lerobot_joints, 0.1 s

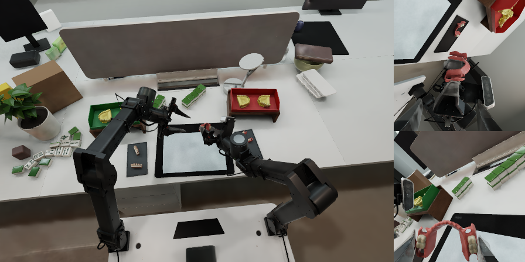R joints 29 88 34 45 -8 39, 378 -73 160, 80 58 -16, 36 -68 -64, 63. L joints -20 114 104 -54 56 -68, 384 18 208, -6 -87 -50, 61 -42 67, 55. Camera -86 -1 887, 53 -3 -84, -9 -100 -2
{"right_j1.pos": 28.6, "right_j2.pos": 88.2, "right_j3.pos": 34.0, "right_j4.pos": 45.1, "right_j5.pos": -7.5, "right_j6.pos": 38.6, "right_grip.pos": 72, "left_j1.pos": -19.5, "left_j2.pos": 114.3, "left_j3.pos": 103.7, "left_j4.pos": -53.7, "left_j5.pos": 55.7, "left_j6.pos": -68.0, "left_grip.pos": 63}

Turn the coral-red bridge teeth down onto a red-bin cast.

{"right_j1.pos": 28.8, "right_j2.pos": 90.7, "right_j3.pos": 34.4, "right_j4.pos": 51.3, "right_j5.pos": -8.9, "right_j6.pos": 38.9, "right_grip.pos": 68, "left_j1.pos": -20.0, "left_j2.pos": 116.2, "left_j3.pos": 104.8, "left_j4.pos": -53.1, "left_j5.pos": 58.0, "left_j6.pos": -69.8, "left_grip.pos": 61}
